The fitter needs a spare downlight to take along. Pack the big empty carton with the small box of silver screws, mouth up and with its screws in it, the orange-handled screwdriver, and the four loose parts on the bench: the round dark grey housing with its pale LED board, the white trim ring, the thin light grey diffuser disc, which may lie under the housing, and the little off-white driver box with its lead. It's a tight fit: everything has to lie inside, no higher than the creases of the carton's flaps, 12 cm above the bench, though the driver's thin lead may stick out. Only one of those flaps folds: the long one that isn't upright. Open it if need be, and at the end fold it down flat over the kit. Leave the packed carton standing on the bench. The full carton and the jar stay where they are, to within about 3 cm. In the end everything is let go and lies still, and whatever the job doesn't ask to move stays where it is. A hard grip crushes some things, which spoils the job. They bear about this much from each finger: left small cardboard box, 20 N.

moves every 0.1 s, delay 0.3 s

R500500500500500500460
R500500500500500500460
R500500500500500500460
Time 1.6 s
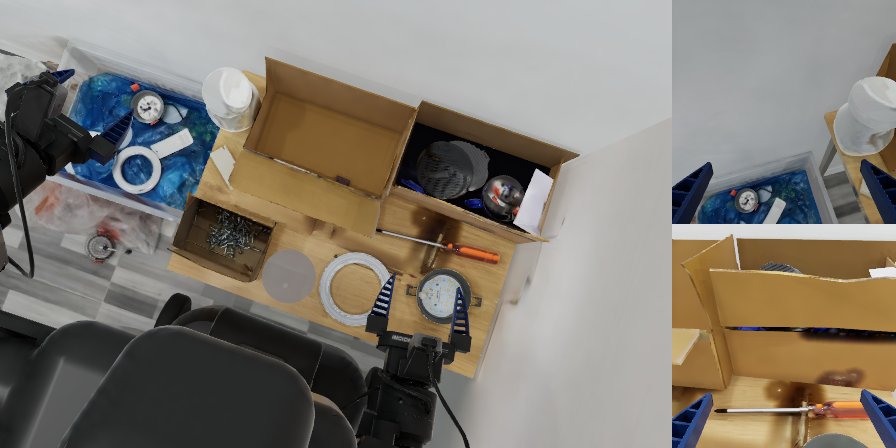C587 R538768238519529594598500480102e501703125 L414741307544559568584500445102e384730202

R500500500500500500460
R500500500500500500461
R500500500500500500477
R500500500500500500492
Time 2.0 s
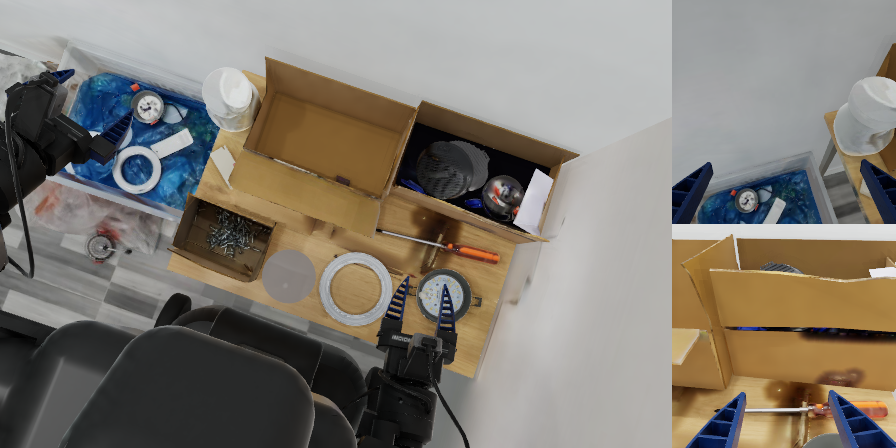C587 R538768238519529594598500480049e501703125 L414741307544559568584500445102e384730202

hold
hold
hold
hold
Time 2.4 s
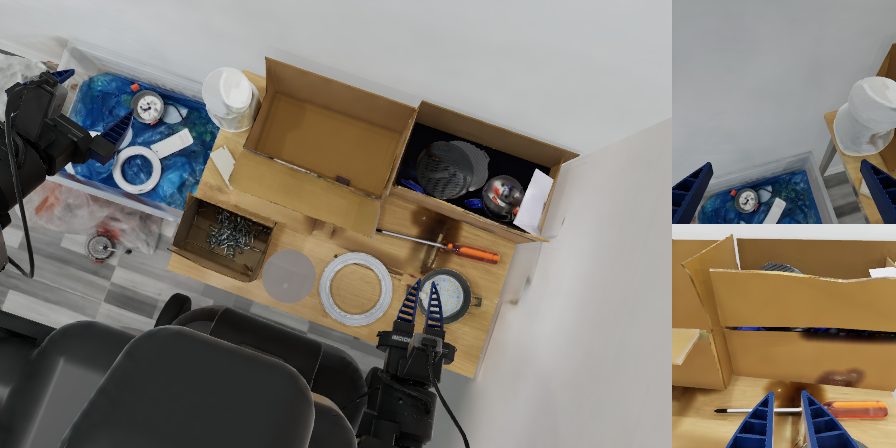C587 R538768238519529594598500480018e501703125 L414741307544559568584500445102e384730202

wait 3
R501501501e500501500
R504502502500502502500e501502501
R508504505499504504500e503505503
R511506508499506506500e504508505
R513507511499508507500e506510506
R515509513499510509500e507512508
R516510515499510511500e509514510
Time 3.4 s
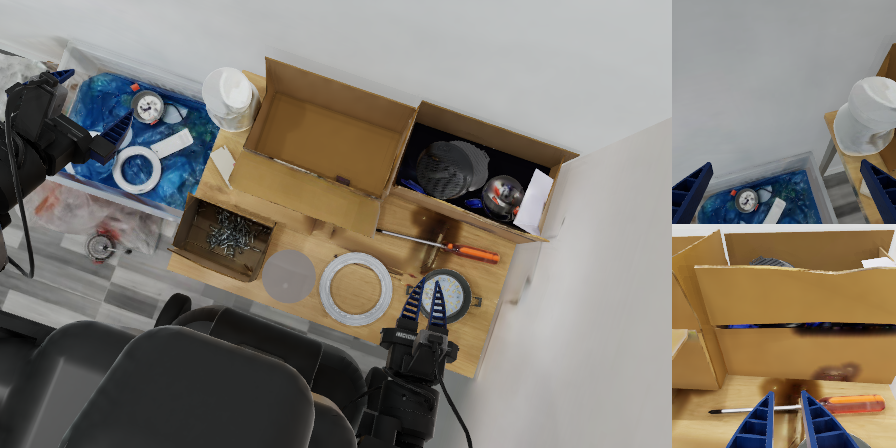C587 R540770239522531592597504475018e502705126 L414741307544559568584500445102e384730202

R517511516499511513500e510516511
R517511516499512513500e510517513
R514512517499514514500e509517516
R513513517499515515500e510518517
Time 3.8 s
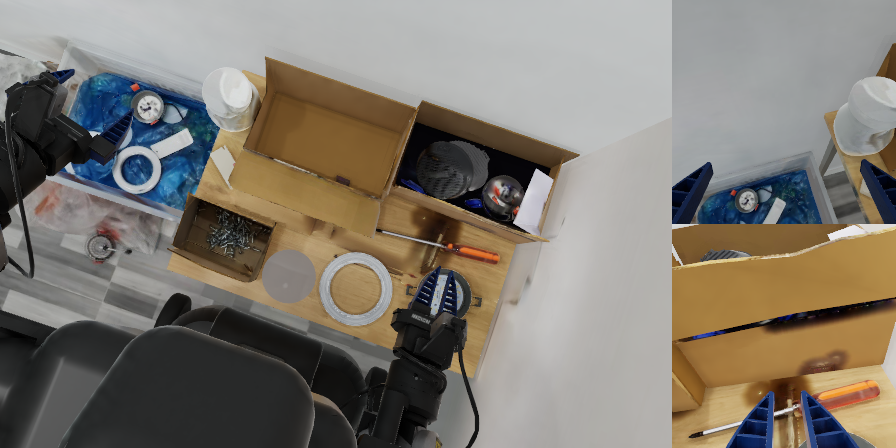C587 R547775244531538587590518460018e504710129 L414741307544559568584500445102e384730202

R510512518499515516500e511518519
R507513517499515517500e512518520
R504512516498515517500e513517521
R501512515497515517500e513516522
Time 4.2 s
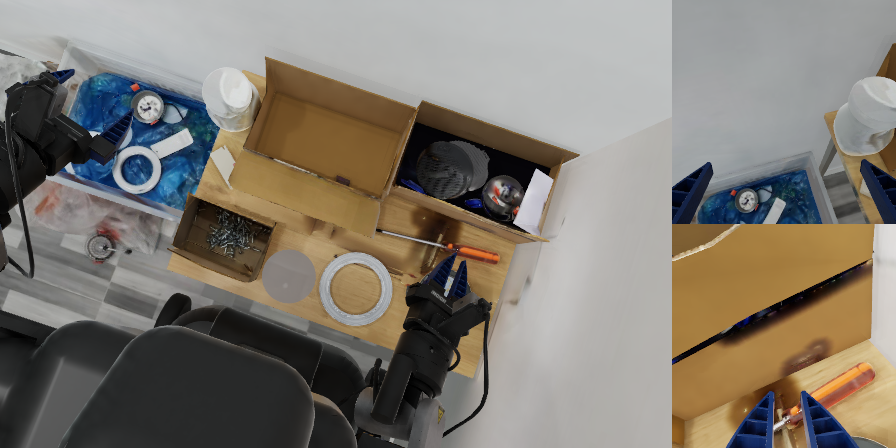C587 R553780248539547579576532444018e508716134 L414741307544559568584500445102e384730202

R497510514498515517500e513515523
R494508513497514516500e512514523
R492507510496514515500e512513524
R490504510496514514500e512511525
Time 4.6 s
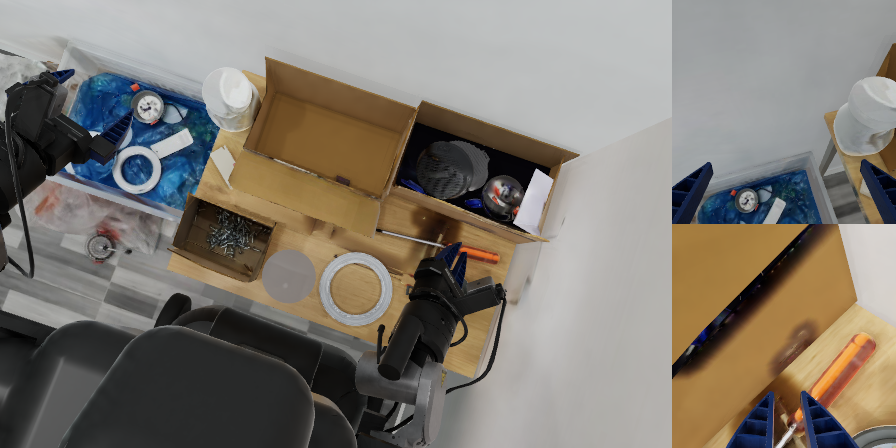C587 R556788254543563565546547425018e514723144 L414741307544559568584500445102e384730202

R487504507496513513500e512510524
R487501506496512512500e511508523
R486500503495511511500e510507523
R487497503495510509500e509506522
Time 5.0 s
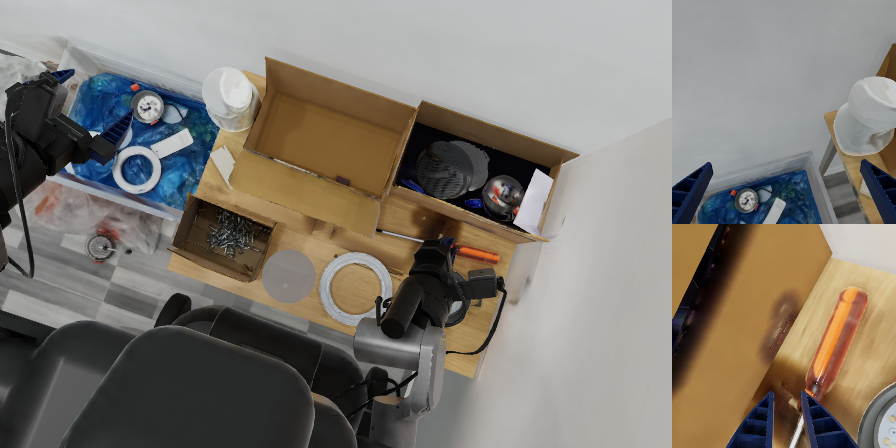C587 R552792256540576551517548414018e518728154 L414741307544559568584500445102e384730202

R487496501495509508500e508505521
R488495500495508507500e508504519
R490495500496507505500e507503517
R492495500496506504500e505502514
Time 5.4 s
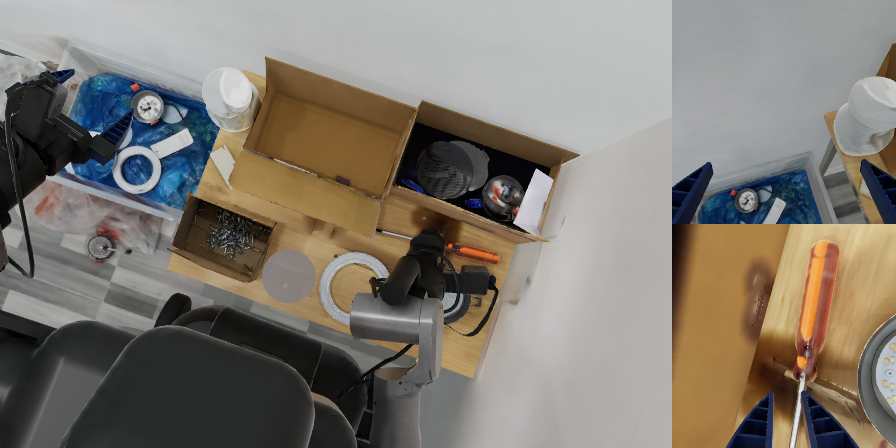C587 R546793255535586537494542409018e522731163 L414741307544559568584500445102e384730202

R493496499497504503500e504502512
R495496500498503502500e503501508
R496498500e502500505
R499498501e501500502
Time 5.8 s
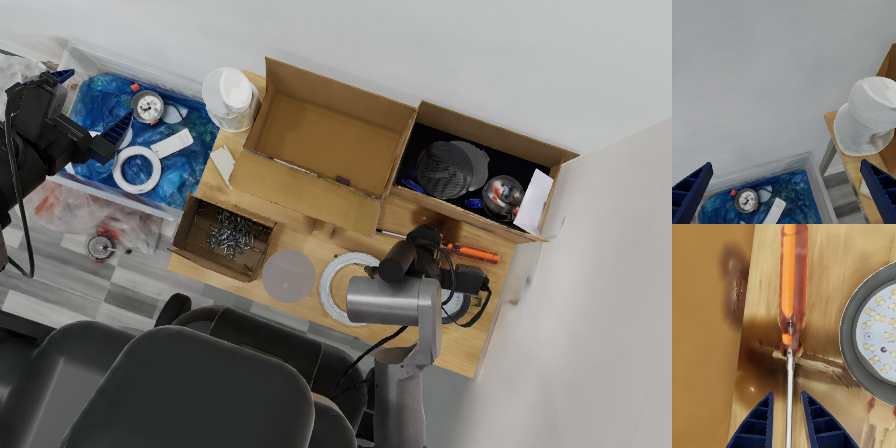C587 R543791254532591527482534408018e524732169 L414741307544559568584500445102e384730202

hold
hold
hold
hold
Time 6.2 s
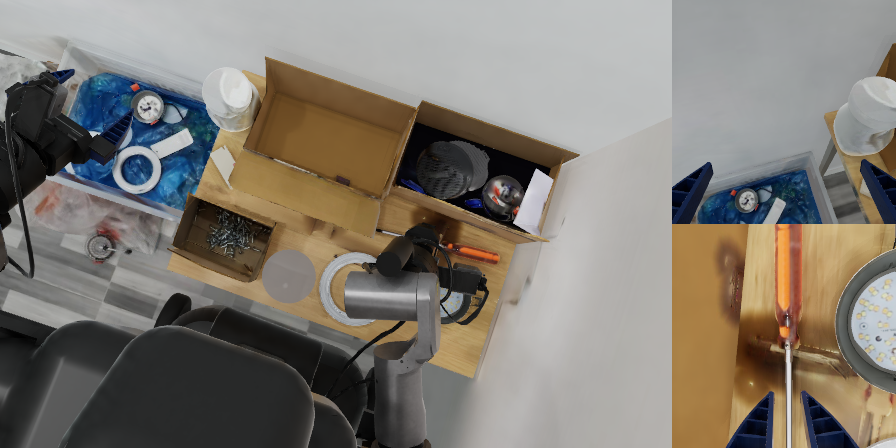C587 R542790254531592526479533408018e525732171 L414741307544559568584500445102e384730202

R503511503e502500502
R508531507e506500504
R510536506e507500505
R507520501e504500503
R502505500
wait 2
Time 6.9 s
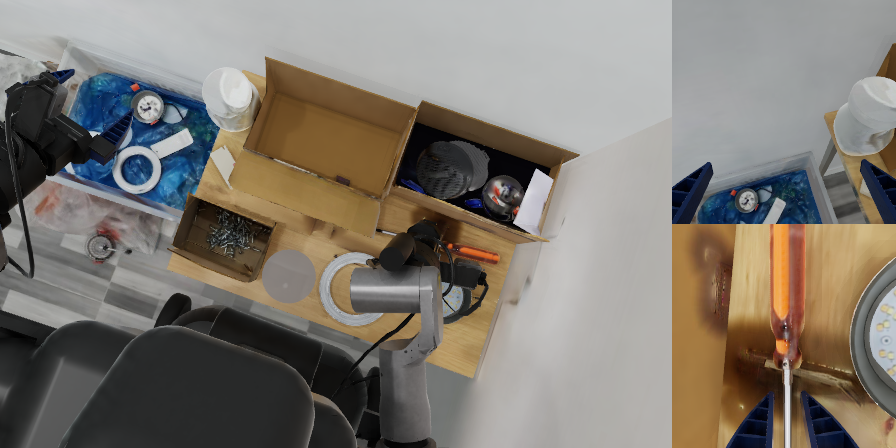C587 R544800256531592526480533408018e526732172 L414741307544559568584500445102e384730202

hold
R501500501500500501482
R501500501500500501482
R501500500500500500494
R500500500
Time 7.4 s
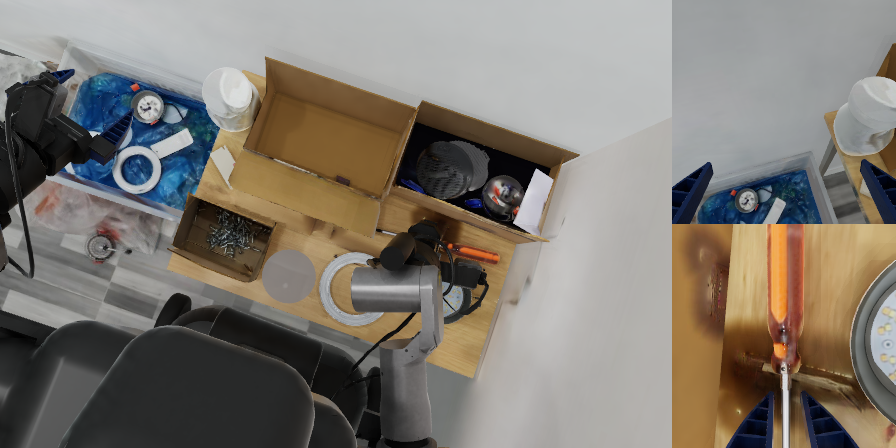C587 R544801256531592525479532408012e526732172 L414741307544559568584500445102e384730202

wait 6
R500496499501503501496e499500499
R501485496503510505496e499500496
R501471490505518511496e498499491
R502458485507522514496e497498487
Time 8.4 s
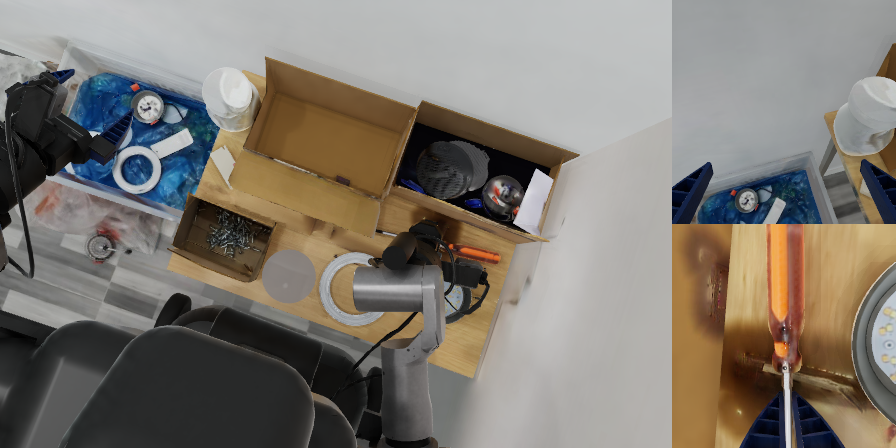C587 R544801256530592525479532408005e527732172 L414741307544559568584500445102e384730202

R503450481509524514496e496498485
R503448478509523513496e496497484
R501452477507519511496e496497486
R501462480505514508496e497498489
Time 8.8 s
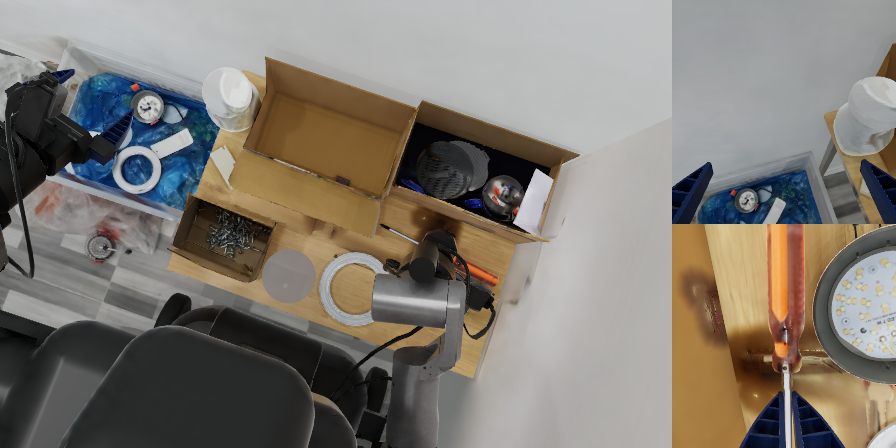C587 R544788251521594526451533420005e526732168 L414741307544559568584500445102e384730202

R501476487504508504496e497498493
R501490494502504501496e498499496
R499498497
hold
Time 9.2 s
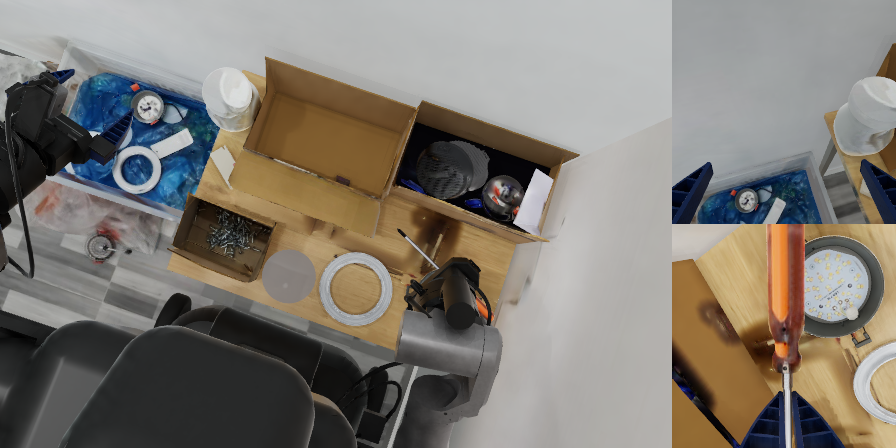C587 R545770243514594530429531437005e525731164 L414741307544559568584500445102e384730202

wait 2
R495499504500499501495e502501504
R484493519503497503495e507502512
R470485540508494505495e513503524
R456477553510491506495e518503534
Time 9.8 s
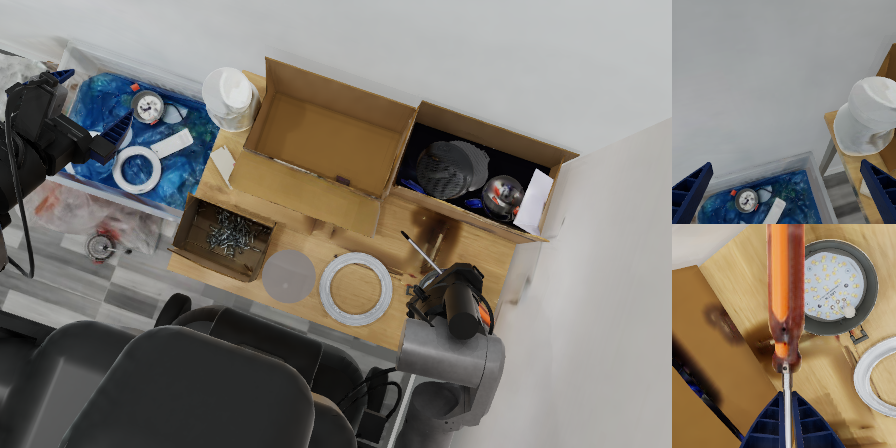C587 R544769242514594530427531439005e525731163 L414741307544559568584500445102e384730202

R444470557511488507495e522501545
R435465554510485506495e525496552
R432463547509485505495e525491557
R433465536507484503495e524485559
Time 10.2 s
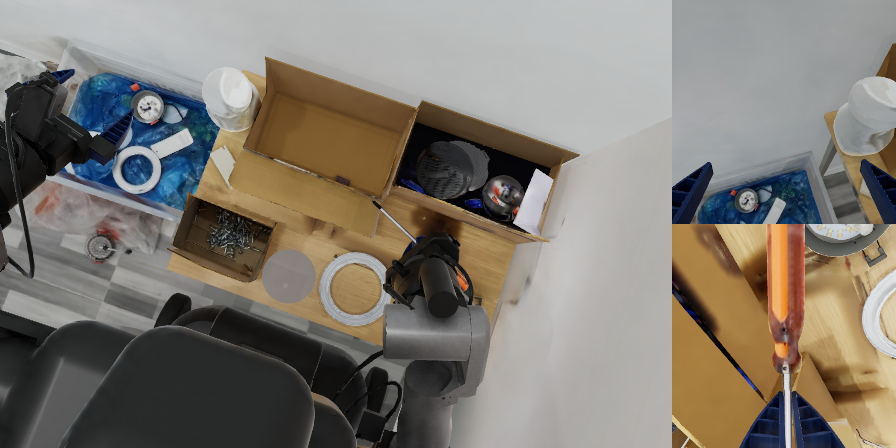C587 R530762258503591541429531436005e530731174 L414741307544559568584500445102e384730202

R439471524505485500495e522479559
R449477515503487497495e519475556
R460484508501489495495e515472551
R472489504500492494495e512471544
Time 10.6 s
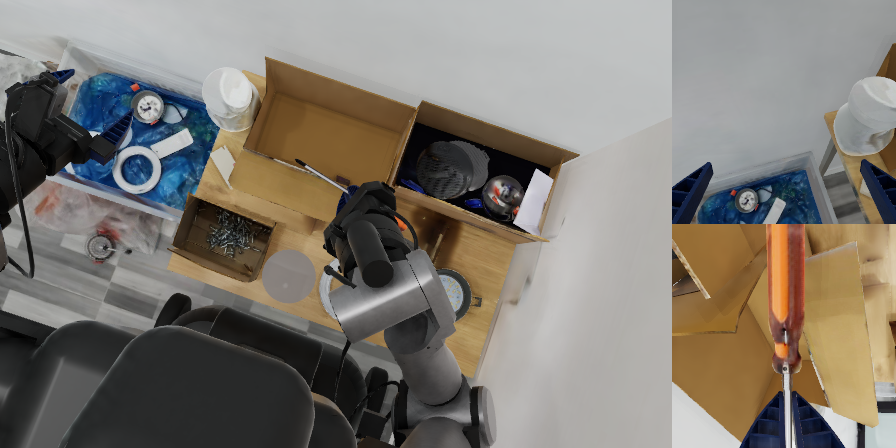C587 R502749274487586549440532427005e539727195 L414741307544559568584500445102e384730202

R483494501500495493496e510473535
R491497501501497494495e507478525
R497499501500498496495e504487514
Re502494506
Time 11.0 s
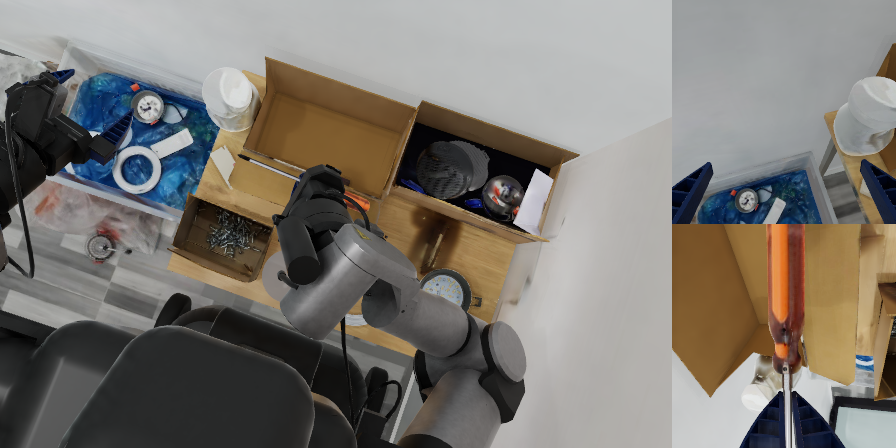C587 R487743277484586548451535420005e545718213 L414741307544559568584500445102e384730202

hold
hold
hold
hold
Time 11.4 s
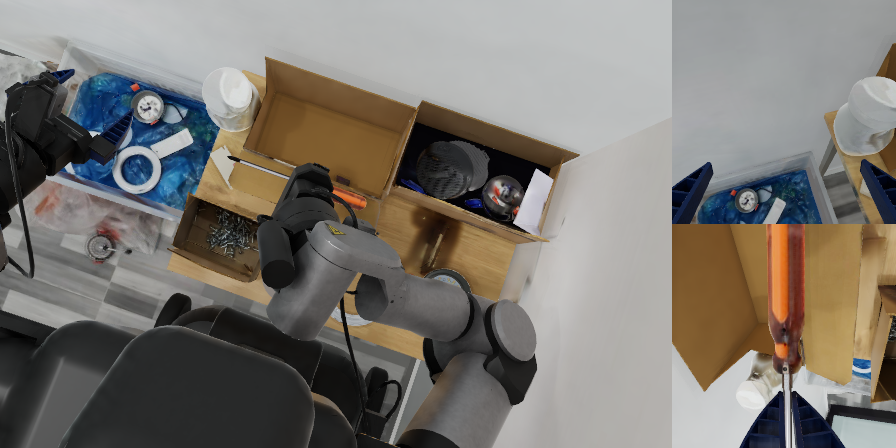C587 R484742277487587547455537419005e547712220 L414741307544559568584500445102e384730202

R500503502e500499501
R497510509499498498495e500496505
R496520518498497496495e500491510
R498529525497496495495e500488513
R504535529497496493495e501486514
R511536533498497492495e501484515
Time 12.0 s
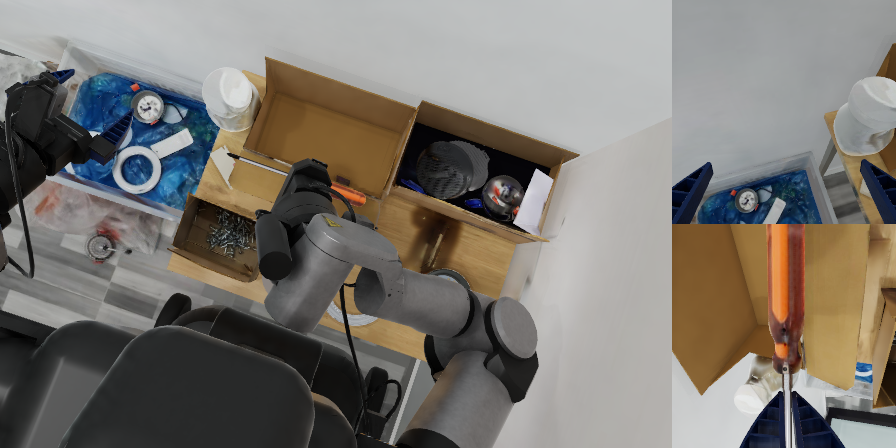C587 R484744278488588547456537418005e547711221 L414741307544559568584500445102e384730202

R517534533499498492495e500484515
R521529531500499493495e500485512
R521522526500500494495e500488510
R515512517500501496495e499492507
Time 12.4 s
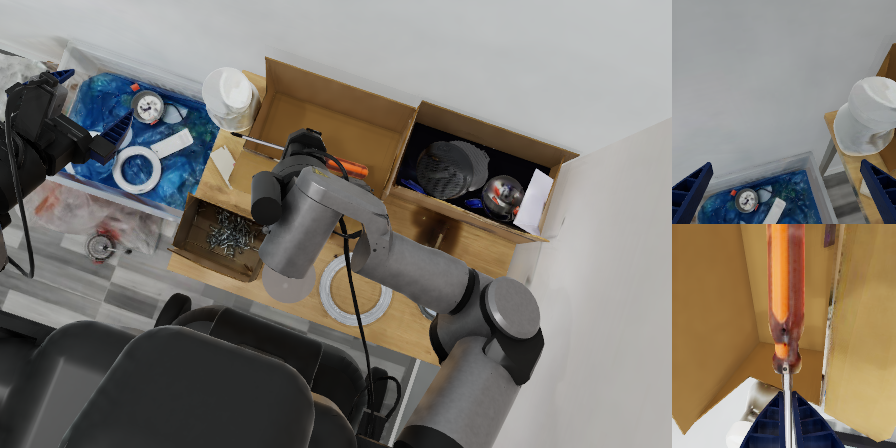C587 R485759291493590543465538414005e547705227 L414741307544559568584500445102e384730202

R506504508e499496503
R501501502
hold
hold
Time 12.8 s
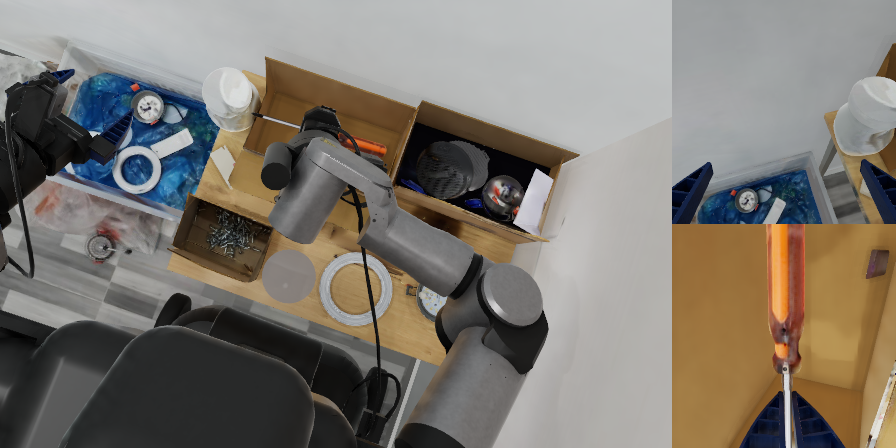C587 R491767300500590543467540414005e547701230 L414741307544559568584500445102e384730202

hold
R500503502e498501501
R501511507500501499495e493503502
R502523513499503498495e485505505
R502532516499504497495e478507507
R506537518500505495495e474507507
